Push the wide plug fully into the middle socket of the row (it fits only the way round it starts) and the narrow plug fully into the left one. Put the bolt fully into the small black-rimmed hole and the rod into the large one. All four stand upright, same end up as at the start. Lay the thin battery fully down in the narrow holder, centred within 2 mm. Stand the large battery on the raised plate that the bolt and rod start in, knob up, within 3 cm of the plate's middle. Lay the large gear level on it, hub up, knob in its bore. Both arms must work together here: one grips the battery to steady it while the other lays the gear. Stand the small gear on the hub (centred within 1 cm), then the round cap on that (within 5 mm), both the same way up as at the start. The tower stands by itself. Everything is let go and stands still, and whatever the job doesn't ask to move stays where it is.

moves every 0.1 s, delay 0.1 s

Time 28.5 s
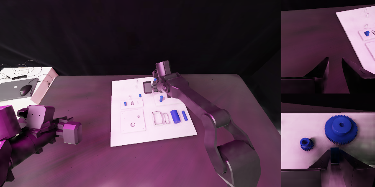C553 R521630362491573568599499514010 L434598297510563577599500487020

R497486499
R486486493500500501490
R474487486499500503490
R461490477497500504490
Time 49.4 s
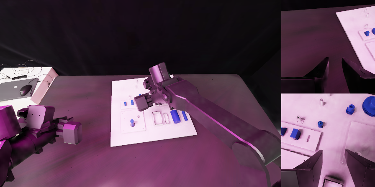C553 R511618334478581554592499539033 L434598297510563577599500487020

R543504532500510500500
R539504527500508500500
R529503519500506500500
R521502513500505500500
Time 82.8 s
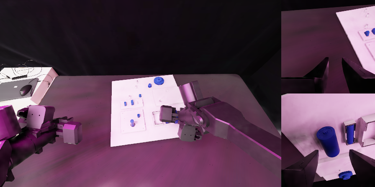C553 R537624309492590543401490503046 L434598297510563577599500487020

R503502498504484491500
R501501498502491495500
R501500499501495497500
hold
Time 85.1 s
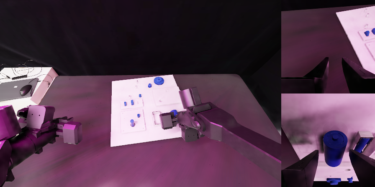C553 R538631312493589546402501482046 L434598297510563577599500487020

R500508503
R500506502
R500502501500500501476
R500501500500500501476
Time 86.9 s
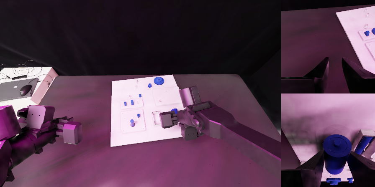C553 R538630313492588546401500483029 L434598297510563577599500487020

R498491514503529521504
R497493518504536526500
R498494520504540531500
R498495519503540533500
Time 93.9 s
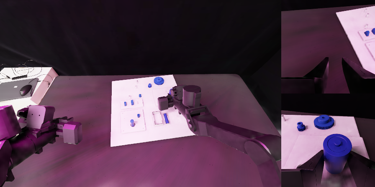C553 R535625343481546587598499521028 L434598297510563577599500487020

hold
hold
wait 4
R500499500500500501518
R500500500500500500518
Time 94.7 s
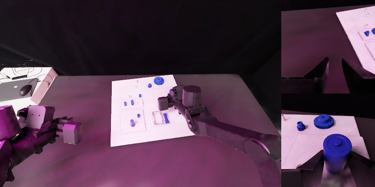C553 R535625343481546587598499521034 L434598297510563577599500487020

R500500500500500500511
hold
hold
hold
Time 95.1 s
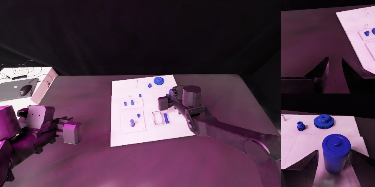C553 R535625343481546587598500521045 L434598297510563577599500487020

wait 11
R501499498
R501498497
R502492491
R503488486
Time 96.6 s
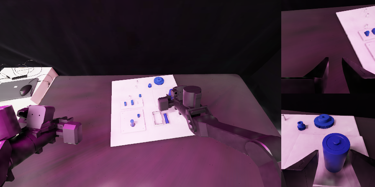C553 R536624342481546587598500521045 L434598297510563577599500487020

R503478487
R503470490
R498471512499503500500
R492476533499505500500
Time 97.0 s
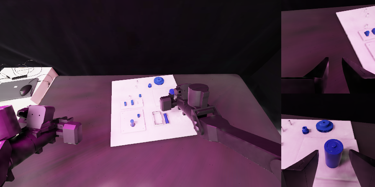C553 R536615339481546587598500521045 L434598297510563577599500487020

R487485550498508500507
R485493557497510500507
R483501555497510500505
R483506550498509500500
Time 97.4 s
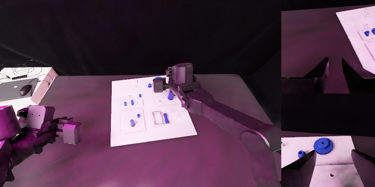C553 R530611361493549587600500509052 L434598297510563577599500487020

R486516538499508500500
R488524529499507500500
R491525518499505500500
R493520512499504500500
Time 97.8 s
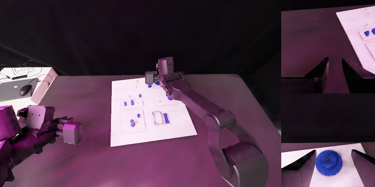C553 R525618372500551586600499500052 L434598297510563577599500487020

R497510507
R499505504
R500502501
hold
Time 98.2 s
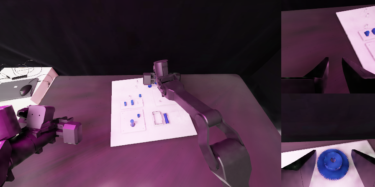C553 R524623375503551586600499497052 L434598297510563577599500487020

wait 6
R500501501
R500505501
R498511502
R498516502
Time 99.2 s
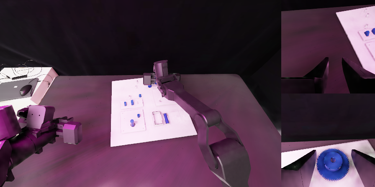C553 R524624375503551586600499497052 L434598297510563577599500487020

R500515503
R500514503
R499509502
R500506501
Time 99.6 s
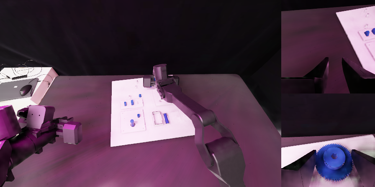C553 R524630376503551586600499497052 L434598297510563577599500487020

R500502500500500500470
R499500500500500500470
R499500500500500500483
R499500500500500500494
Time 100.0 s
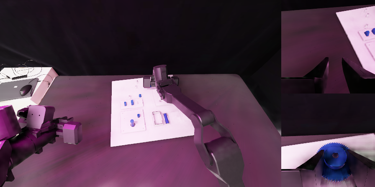C553 R524630376503551586600499497029 L434598297510563577599500487020

R500501500500500500494
R499501500500500500494
R500501500500500499504
R499500500
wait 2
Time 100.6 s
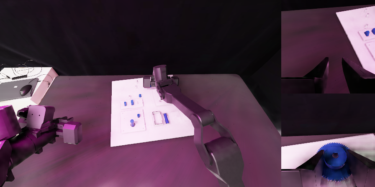C553 R524630376504551586600499496029 L434598297510563577599500487020

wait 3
R501500500500500500490
hold
R500501499500500500504
hold
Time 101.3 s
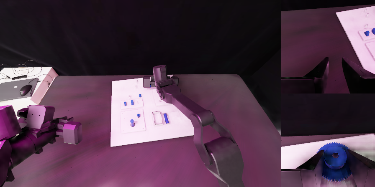C553 R524630376504551586600499497029 L434598297510563577599500487020

hold
hold
hold
R499499500 L502500501500501500532
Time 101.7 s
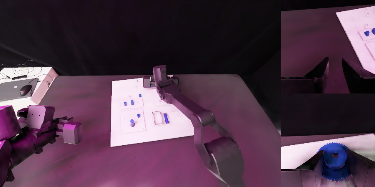C553 R524630376504551586600499496029 L434598297510563577599500487020

R501497500 L503499503501501500532
R500489500 L508498511502503500518
R500481500 L514498518502505499500
R504472493499493500500 L525499529504508499500
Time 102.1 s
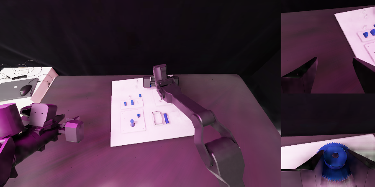C553 R524627376504551586600499496029 L437598301513561578599500484052

R510468486498487500500 L533500536506510498500
R516470470497478499500 L542502540507512498500
R521472457498472498500 L547504541506513497500
R518478448500472499500 L552506538506513497500
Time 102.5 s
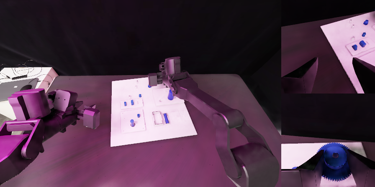C553 R529616368486554583598499518029 L450599314525555580596500470052

R514480446502474500500 L554508534507513497500
R508486452503480501500 L556511529507513497500
R505489459503483501500 L558513526506513497500
R504496474502490500500 L559514521505512496500
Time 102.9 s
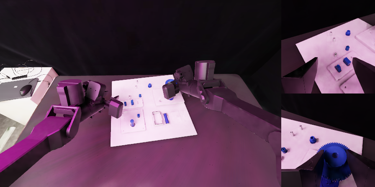C553 R534609348459552575587499548029 L472603328541547578589500453052

R501502484502494500500 L560516517505512496500
R501504494 L561519511505513496500
R500504498 L561519508506513496500
L560521503505512496500
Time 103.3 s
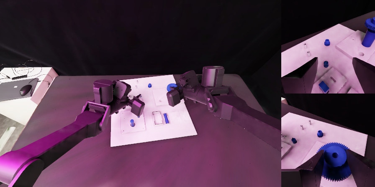C553 R535609342453550573584499555029 L499612334559538571578499437052

L559522499505512496500
L553522495504511497500
L549521493504510497500
L539517496503507497500
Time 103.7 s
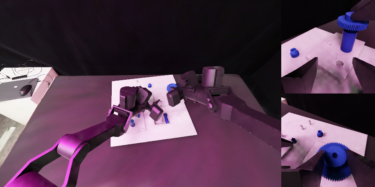C553 R535609342453550573584499555029 L518620333569532564568499427052

L530513499502505498500
L520509505501503499500
L515507509501502500500
R500500501500500500490 L510504507
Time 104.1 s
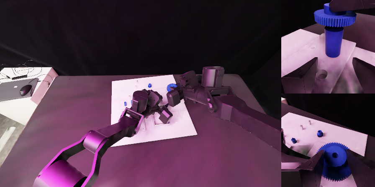C553 R535609342453550573584499555029 L529626334574529560563500423052

R500499501500500500504 L505502504
L502500502
hold
hold
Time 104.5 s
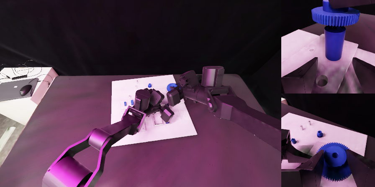C553 R535609342453550573584499555029 L531627335575529560563500422052

hold
L501500501500501499500
R500501500500500500490 L503500502
R500500499 L507501506
R500500499500500500504 L510501509500501500500
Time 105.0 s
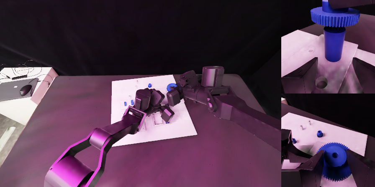C553 R535609342453550573584499555029 L532627336575528559562500422052

L510501509
L510501508
L509501507
L508500506
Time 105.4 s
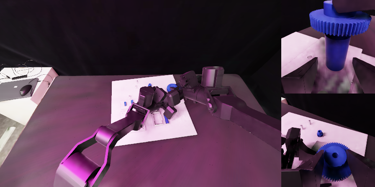C553 R535609342453550573584499555029 L536627339576528559561500421052

L505499504
L503500502
hold
hold
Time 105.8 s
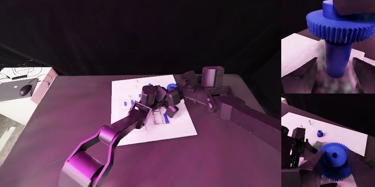C553 R535609342453550573584499555029 L538628341576528559561500421052

L500500500500501500470
L500500500500501500470
L501500500500500500484
L500500500500500500494
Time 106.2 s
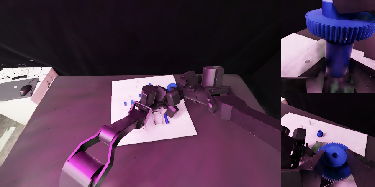C553 R535609342453550573584499555029 L538628341576529558561499421028

L500500500500500500494
L499500500500500500494
L500500500500500500504
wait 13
R501501500
R501502500
R500504499
R501505499
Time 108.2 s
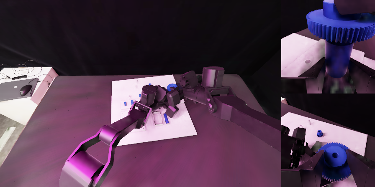C553 R535609342453550573584499555029 L538628341576529558561499421028

R501506499
R500506500
R500505500
R500505500
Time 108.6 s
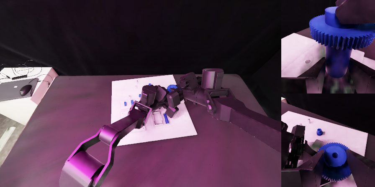C553 R535611342453549573584499555029 L538628341576529558561499421028

R500504500
R500504500
R500504500
R500503500
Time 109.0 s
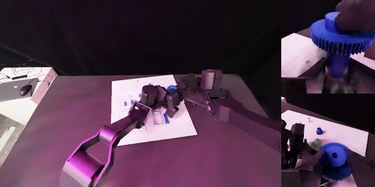C553 R535612342453549573584499555029 L538628341576529558561499421028

R500502500
hold
hold
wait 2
R500501500499500500516
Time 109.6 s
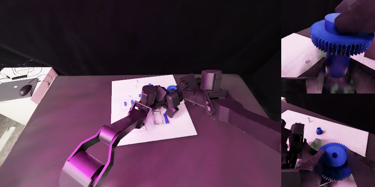C553 R535613342453549573584499555029 L538628341576529558561499421029

R501501500499500499516
R500501500500500500510
hold
hold
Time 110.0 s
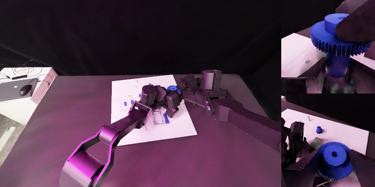C553 R535613342453550573584499555045 L538628341576529558561499421029

hold
hold
hold
L500500500500500500521
L500500500500500500521
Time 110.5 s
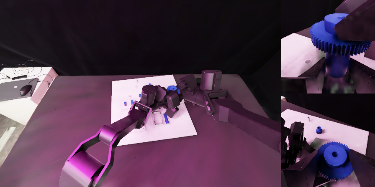C553 R535613342453550573584499555044 L538628341576529558561499421035

L500500500500500500513
hold
hold
hold
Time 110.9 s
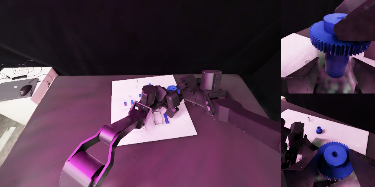C553 R535613342453550573584499555044 L538628341576529558561499421047

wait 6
R501499498 L498500498
R502496497 L496500497
R506491491500502500500 L489500492
R509485487500503500500 L482499488
R519479478499506499500 L475498492498496501500
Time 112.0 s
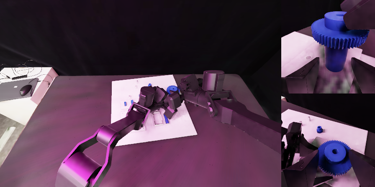C553 R536611340454550573584499554044 L535628339576529558561499421047

R528477470498508499500 L471496498497493502500
R537479461496511498500 L468495522494486505500
R542481457495514498500 L465496542491480507500
R542486452494515498500 L465494545490479507489
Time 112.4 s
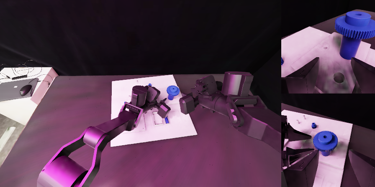C553 R548602327464554576590499543044 L524626342566535566571499429047

R539489450495514498500 L464495540491480507489
R531494453495512499500 L471495527493485505500
R526496457496511499500 L478495518495489504505
R518499468497508499500 L487498510497494502500
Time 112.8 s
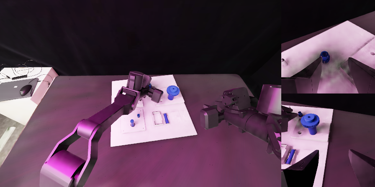C553 R563598308480560577597499526044 L511624357544549575586499450037

R513500476498506499500 L493498506499497501500
R507501487499504499500 L497500502
R504500493
R501499498
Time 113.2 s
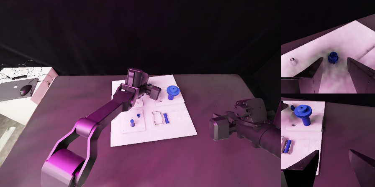C553 R568599300487562577598498518044 L508624359541551576588500453035

R500498499
hold
hold
hold
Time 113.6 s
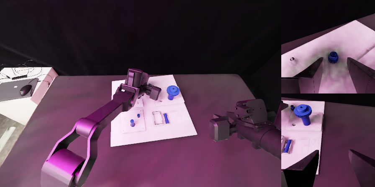C553 R568598299487562577598498518044 L508624359541551576588500453035

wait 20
L501501501
L502502502
L504506507
L506510510
L506511512
L505511512
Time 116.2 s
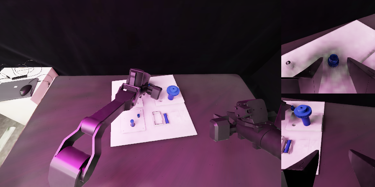C553 R568598299487562577598498518044 L510626361541551576588500453035

L505509509
L504506507
L502504504
L502503503
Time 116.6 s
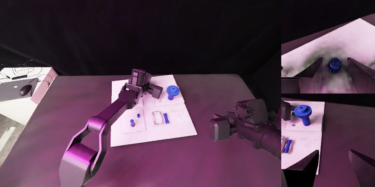C553 R568598299487562577598498518044 L512630365541551576588500453035

L500502502
hold
L500501500500499500472
L500500500500499500472
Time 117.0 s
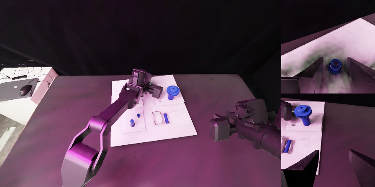C553 R568598299487562577598498518044 L512630365541551576588500453023

L500500500500500500485
hold
hold
hold
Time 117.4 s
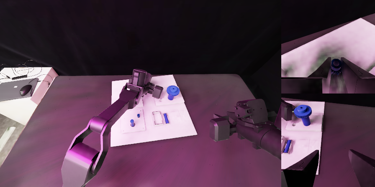C553 R568598299487562577598498518044 L512630365540551576588500453012

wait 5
L500498500
L500497499
L500490499
L499484499
L500472497
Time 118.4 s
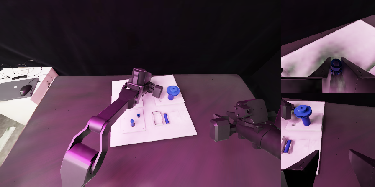C553 R568598299487562577598498518044 L512628365540551576589500453012

L501464495
L513464486500502500490
L526467478500503500490
L538476470499504500490
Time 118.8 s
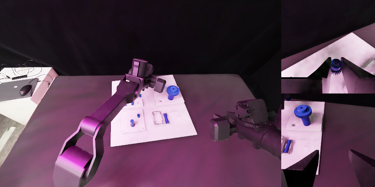C553 R568598299487562577598498518044 L515614362542551576588500452012

L542480466499505500490
L540484465499505501490
L536485467500504500490
L527490474500503500490
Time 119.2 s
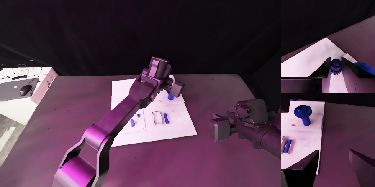C553 R568598299487562577598498518044 L532605349546551572584500446012

L519495480499503500490
L510501489
L505506495
L501508499
